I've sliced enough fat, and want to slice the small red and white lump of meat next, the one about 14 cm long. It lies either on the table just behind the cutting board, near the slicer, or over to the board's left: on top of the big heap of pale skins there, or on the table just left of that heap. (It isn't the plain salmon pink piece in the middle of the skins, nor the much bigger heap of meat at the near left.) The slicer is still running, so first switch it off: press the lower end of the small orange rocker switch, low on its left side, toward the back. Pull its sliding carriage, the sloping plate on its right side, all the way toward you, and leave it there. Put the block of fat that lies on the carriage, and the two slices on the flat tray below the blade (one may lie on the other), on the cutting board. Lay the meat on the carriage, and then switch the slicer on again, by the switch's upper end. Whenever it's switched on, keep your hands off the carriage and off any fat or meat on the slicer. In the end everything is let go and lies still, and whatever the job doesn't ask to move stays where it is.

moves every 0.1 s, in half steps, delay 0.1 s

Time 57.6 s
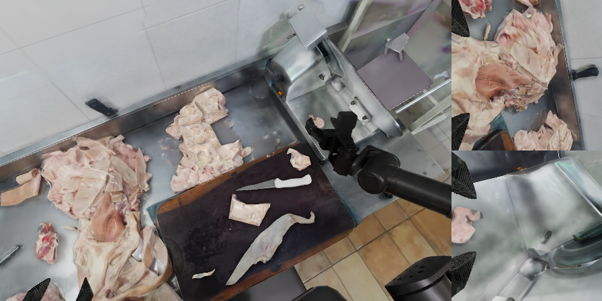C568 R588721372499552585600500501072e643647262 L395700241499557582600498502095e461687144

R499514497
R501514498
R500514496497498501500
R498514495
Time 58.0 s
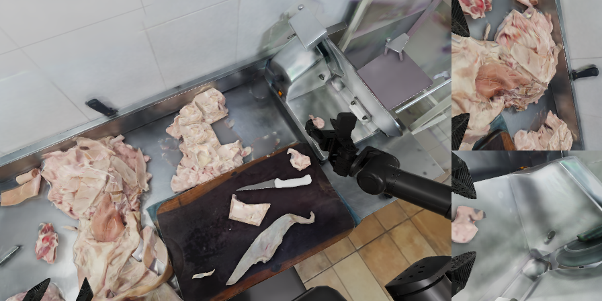C568 R588723372498553585600501502072e642647262 L395700241499557582600498502095e461687144

R502514496
R502514496496500498500
R500514496
R499510497
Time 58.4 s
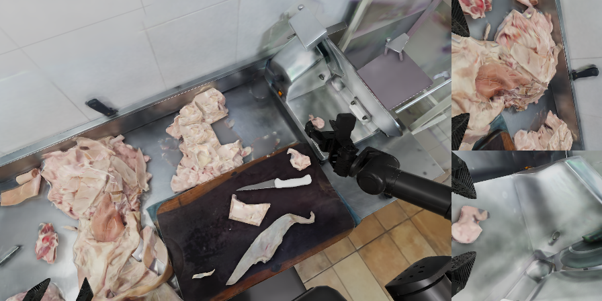C568 R589725371498554584600500502072e642648262 L395700241499557582600498502095e461687144

R500514496498498499500
R499510497
R499506497
R499504497
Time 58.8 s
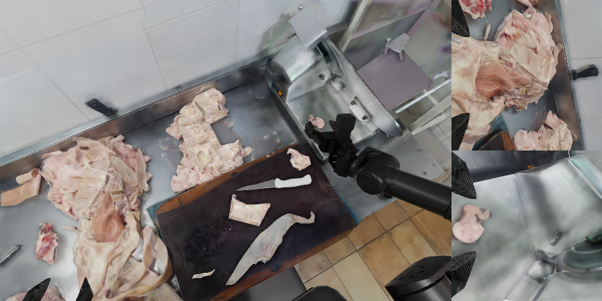C568 R589726371498554584600500503072e642648262 L395700241499557582600498502095e461687144

R499504497
R499504497
R499504497
R498504499
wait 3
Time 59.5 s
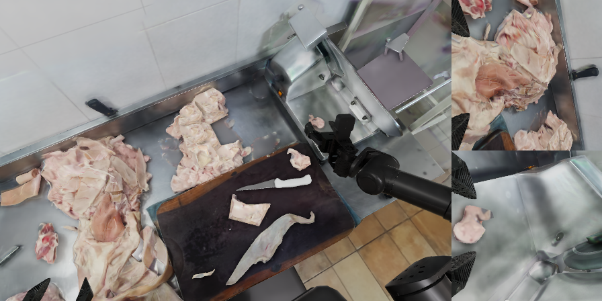C568 R589727371497555584600500503072e642648262 L395700241499557582600498502095e461687144

hold
R499502502
R498506504
R498508504
R500506504
R500506504
